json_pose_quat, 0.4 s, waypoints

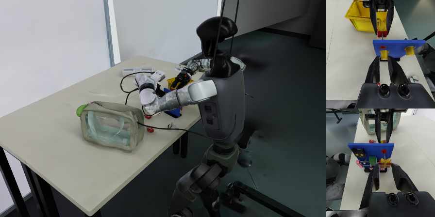R 284 -104 100, 12 87 -47, 99 -13 0, 24. L 291 -24 107, -12 -73 -67, -99 16 0, 14. Camera -434 949 760, 51 -69 -52, -80 -60 0
{"right": {"position": [0.284, -0.104, 0.100], "rotation": [0.337, -0.645, -0.566, -0.387], "gripper": 0.024}, "left": {"position": [0.291, -0.024, 0.107], "rotation": [0.310, 0.593, -0.696, 0.261], "gripper": 0.014}}

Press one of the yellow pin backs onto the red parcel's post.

{"right": {"position": [0.283, -0.101, 0.100], "rotation": [0.337, -0.645, -0.567, -0.386], "gripper": 0.009}, "left": {"position": [0.293, -0.026, 0.107], "rotation": [0.309, 0.594, -0.694, 0.264], "gripper": 0.000}}
